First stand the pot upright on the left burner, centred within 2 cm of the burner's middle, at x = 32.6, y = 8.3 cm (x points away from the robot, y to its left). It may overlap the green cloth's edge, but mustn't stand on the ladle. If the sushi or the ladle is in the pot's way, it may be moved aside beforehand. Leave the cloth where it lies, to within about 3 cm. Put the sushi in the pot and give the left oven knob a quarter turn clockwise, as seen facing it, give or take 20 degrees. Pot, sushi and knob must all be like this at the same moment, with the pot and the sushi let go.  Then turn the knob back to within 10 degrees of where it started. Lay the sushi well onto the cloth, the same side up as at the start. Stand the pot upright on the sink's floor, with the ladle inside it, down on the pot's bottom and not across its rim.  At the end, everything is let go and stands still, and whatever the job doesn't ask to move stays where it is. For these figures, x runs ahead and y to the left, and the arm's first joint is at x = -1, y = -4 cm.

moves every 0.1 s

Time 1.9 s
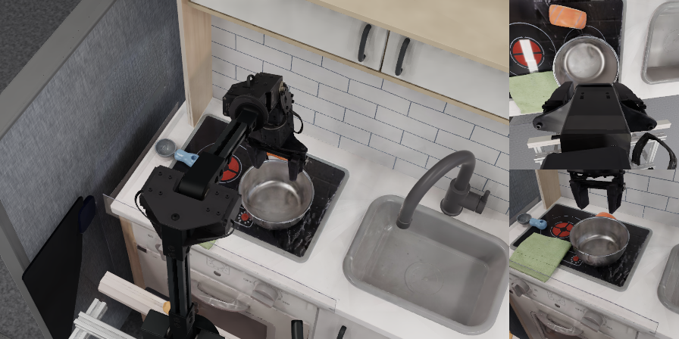C556 R511752419510599486413515547056

R493504503500493501483
R488508506499485502484
R486509508500481503491
R483509510500479502500
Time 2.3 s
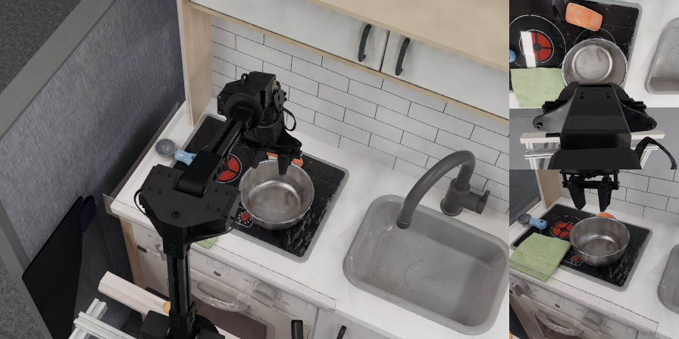C556 R507753421509599488406513532041

R484509509500479502500
R483510510500479502500
R484509510500480502500
R483508511500479502500
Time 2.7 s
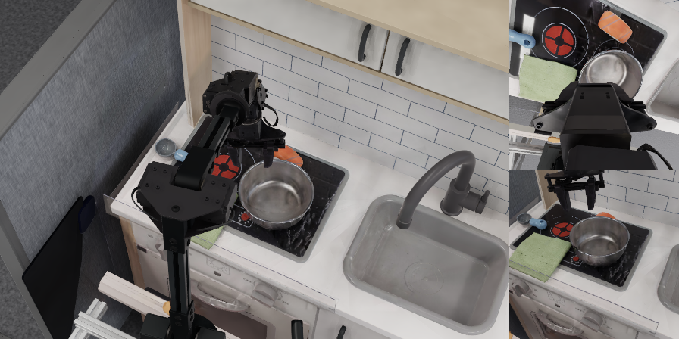C556 R502755425509599491401510508040

R484507512501479502500
R483507513501479502500
R484508512501480502500
R484508512501479502500
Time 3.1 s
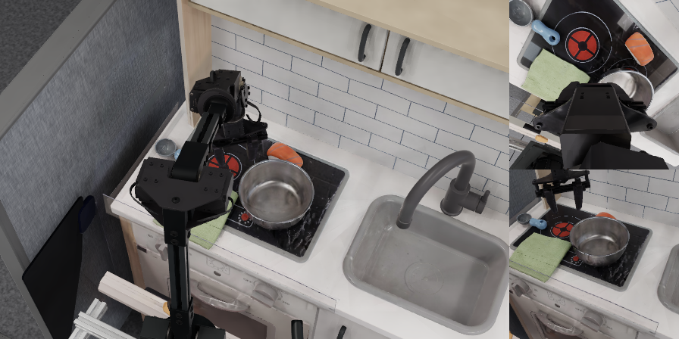C556 R495758428508599493402506480040

R484508511501479502500
R483508511501480502500
R483508511501480502500
R484508512501479501500
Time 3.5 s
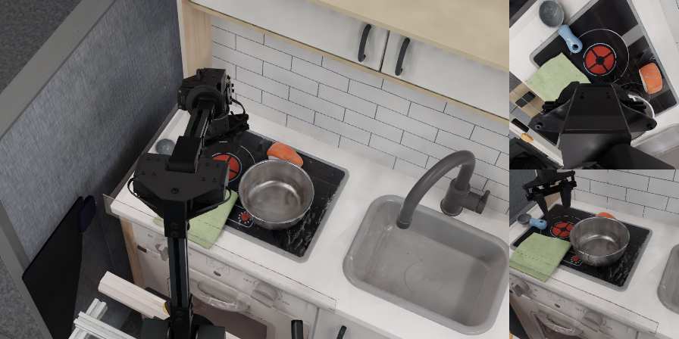C556 R488761433506600496413503451040

R484509512501479501500
R483509511501479502500
R483509511501480502500
R483510511501480502500
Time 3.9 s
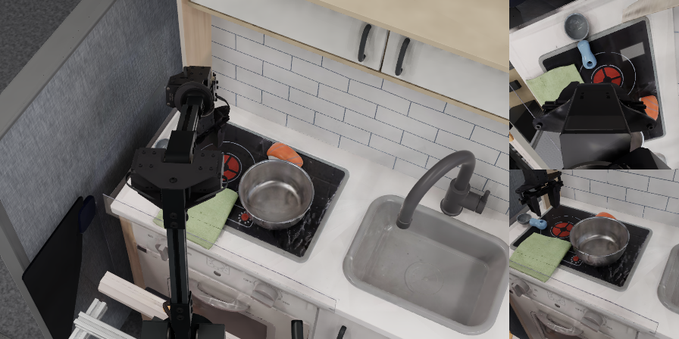C556 R482764437503600498430501429040

R484510510501481502500
R486510509500483501500
R490508507500487501500
R492508506501490501500
